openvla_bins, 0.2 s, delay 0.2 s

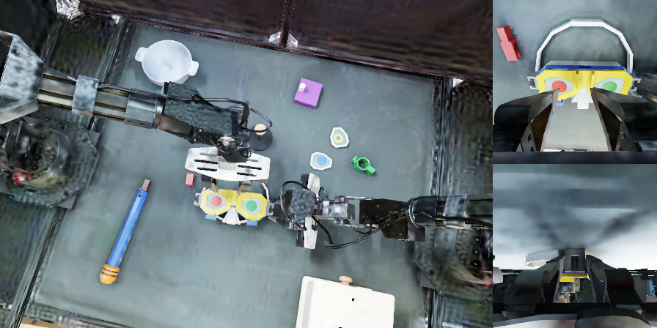R 63 103 704, -81 5 59, -14 95 -27, 26. L -38 52 657, -3 46 89, 99 12 -2, 36. Camera 727, 1 -27 -96

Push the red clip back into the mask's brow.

128 128 128 128 128 128 0 107 118 145 141 132 127 155
